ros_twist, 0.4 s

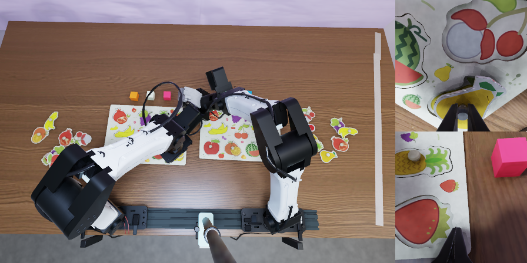R 378 37 19, 6 74 -67, 100 -8 1, 0. L 220 67 32, 2 0 -100, 67 -74 1, 10. Camera 60 0 795, 29 -1 -96, 1 -100 1

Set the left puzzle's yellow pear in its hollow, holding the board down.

right_twist: {linear: {x: 0.000, y: 0.000, z: 0.000}, angular: {x: 0.00, y: 0.00, z: 0.00}}
right_gripper: {position: 0.000}
left_twist: {linear: {x: -0.001, y: 0.001, z: -0.001}, angular: {x: 0.00, y: 0.00, z: 0.00}}
left_gripper: {position: 0.003}
